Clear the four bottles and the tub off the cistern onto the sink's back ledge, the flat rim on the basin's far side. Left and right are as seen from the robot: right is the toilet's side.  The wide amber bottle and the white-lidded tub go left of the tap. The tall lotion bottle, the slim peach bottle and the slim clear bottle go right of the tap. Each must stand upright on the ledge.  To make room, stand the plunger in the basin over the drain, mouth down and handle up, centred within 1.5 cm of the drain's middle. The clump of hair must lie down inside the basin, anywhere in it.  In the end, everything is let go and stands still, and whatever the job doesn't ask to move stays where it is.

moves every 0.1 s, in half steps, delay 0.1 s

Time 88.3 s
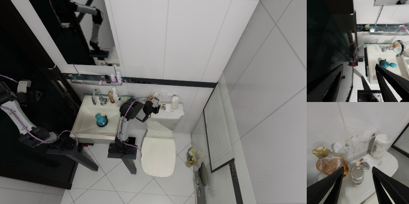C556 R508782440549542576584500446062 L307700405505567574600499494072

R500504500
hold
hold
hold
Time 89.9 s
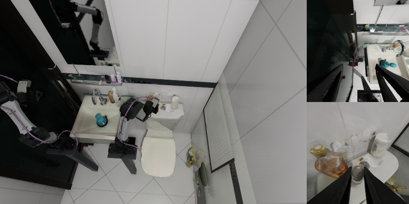C556 R508783440549544575584500445025 L307700405505567574600499494072

R501420502
R504432507507500494490
R504458507507500494490
R503472503
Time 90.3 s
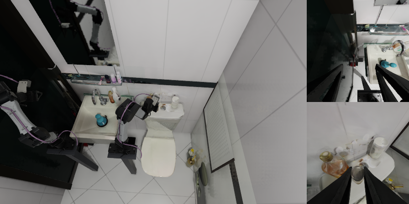C556 R508776440549546574584500445025 L307700405505567574600499494072

R503470503507500496490
R504466505509500495490
R504466507509500495490
R502468506509500495490
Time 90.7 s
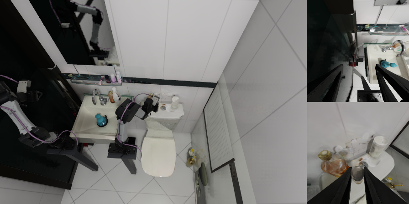C556 R508776439549547574584500445025 L307700405505567574600499494072

R502476506507500496490
R501486504
R501494502
hold
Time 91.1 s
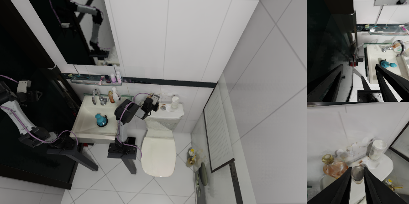C556 R508773440550544575583500445025 L307700405505567574600499494072

hold
hold
hold
hold
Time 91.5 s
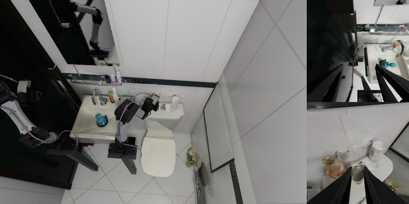C556 R508772440550543575583500445025 L307700405505567574600499494072

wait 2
R480498495498496501490
R461494492498492501490
R428484489498486501490
R405478487498480501490
R381474483496474501490
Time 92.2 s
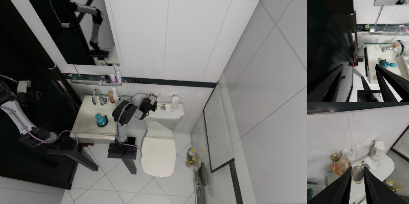C556 R502770439547542578586500449025 L307700405505567574600499494072

R369476478494472502490
R358480475491470505490
R355484471489470505490
R359490468487472504490
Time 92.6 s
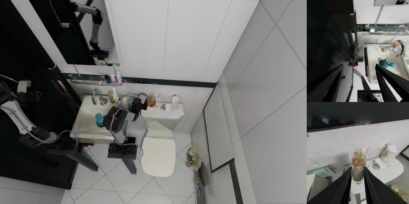C556 R480761438533538586593500464025 L307700405505567574600499494072

R361496464485474504490
R365504462482476503490
R367508460482478503490
R368516458480478501490
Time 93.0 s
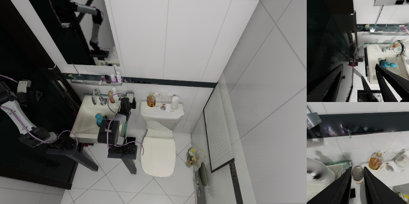C556 R455753435516537592598501482025 L307700405505567574600499494072

R370520457479480500490
R375526462481482499490
R379524467482482497490
R393516490486484495490
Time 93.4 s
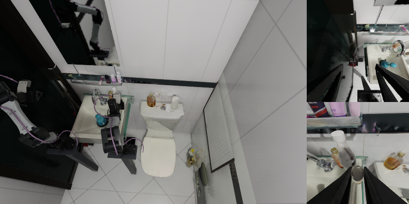C556 R429751429499540592600501501025 L307700405505567574600499494072

R402504513491486496490
R419498537493488496490
R428500547495488495490
R445508548497492497490
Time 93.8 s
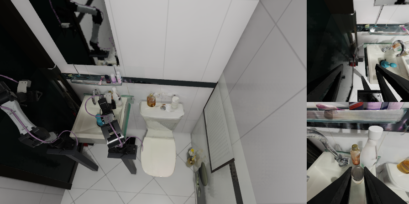C556 R412752430488544589599501513025 L307700405505567574600499494072

R455514546498492499490
R467528544499494498490
R473536545
R479536543
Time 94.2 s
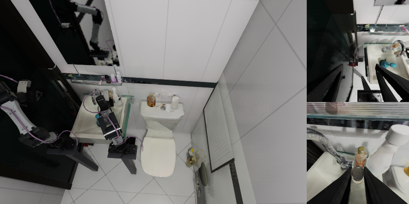C556 R406756437486546588599500515025 L307700405505567574600499494072

R482530540
R486512531
R488498524506498500490
R492492517
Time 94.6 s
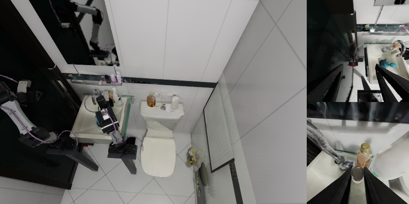C556 R404762440485547587599501516025 L307700405505567574600499494072

R494496514
R495508512
R497516511
R496520509
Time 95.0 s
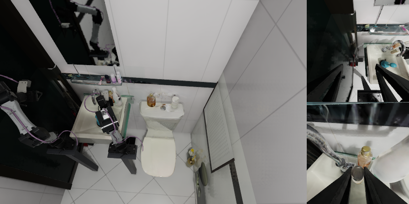C556 R403761441485545588599501517025 L307700405505567574600499494072

R498520507
R499516504
R499512502
R501512502
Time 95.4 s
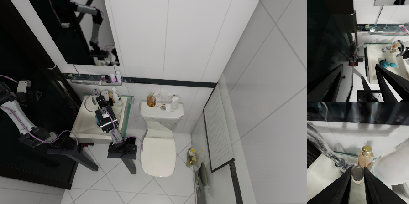C556 R403762442484544588599501517025 L307700405505567574600499494072

R502514499
R502514499496498495490
R502514499497498497490
R500510500
